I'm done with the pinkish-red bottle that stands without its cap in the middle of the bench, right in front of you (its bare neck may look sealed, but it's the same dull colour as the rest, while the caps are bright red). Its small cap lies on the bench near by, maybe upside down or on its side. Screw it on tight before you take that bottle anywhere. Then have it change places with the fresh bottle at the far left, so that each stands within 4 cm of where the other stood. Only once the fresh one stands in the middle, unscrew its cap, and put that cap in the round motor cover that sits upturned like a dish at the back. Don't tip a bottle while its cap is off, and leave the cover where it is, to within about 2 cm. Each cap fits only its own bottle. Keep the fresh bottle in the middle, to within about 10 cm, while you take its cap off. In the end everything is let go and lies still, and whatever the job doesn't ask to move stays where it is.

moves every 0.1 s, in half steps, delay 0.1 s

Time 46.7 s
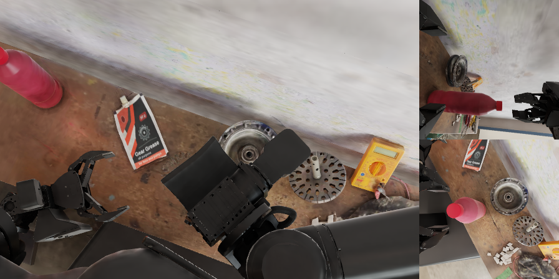C578 R506674254500600500566500425056e584608238 L468708268598501521521500402105e387651212

L606496439501538497500
L586496449501532497500
L570494461500524500500
L544496473500516500500e514512501
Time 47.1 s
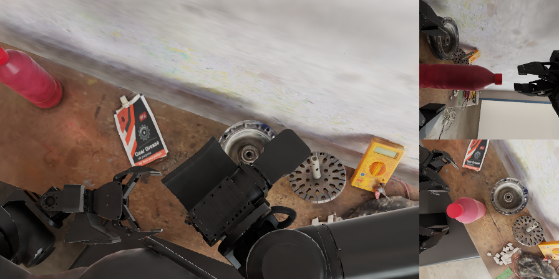C578 R506674254500600500566500425056e584608238 L486708257600501499499500400105e390655215

L529496482501510497500
L514500492
L505502497
hold
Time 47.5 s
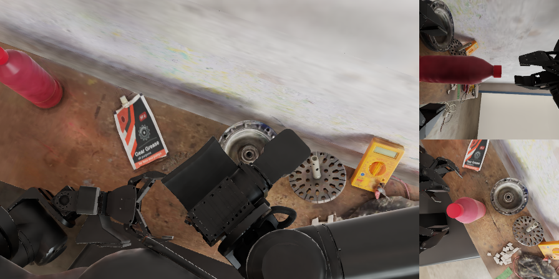C578 R506674254500600500566500425056e584608238 L489708255600500495495500400105e392656215

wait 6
R502514499 L513500499
R503528498 L527500499
R505548497 L556498498
R505560497 L580498499
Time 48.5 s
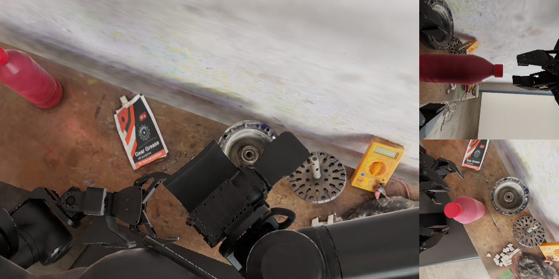C578 R507679254499600501567501425056e584610237 L495709254600501494494500400105e395658215

R504550495 L586494498
R503536496 L579494497
R500518500 L556496498
R500508500 L537496500e505508520
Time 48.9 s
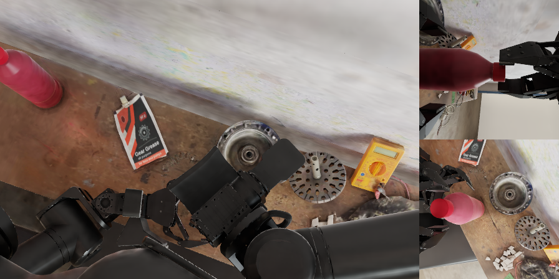C578 R507687253500600500566500425056e584613237 L511708254600500494494500400105e402662215

L514498501e493502520
L503500496
hold
hold
